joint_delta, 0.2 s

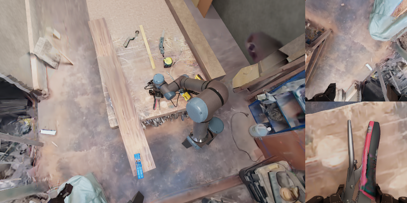R joints 81 -73 124 -140 -89 37, 487 -361 19, 0 1 -100, 72 70 0, 55. L joints 72 -127 112 -102 -83 -16, 365 477 429, 47 -1 -88, 0 100 -2, 88. Camera 124 68 1397, 24 -25 -94, -71 -70 0

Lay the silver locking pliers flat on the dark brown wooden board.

R501461484555500501459
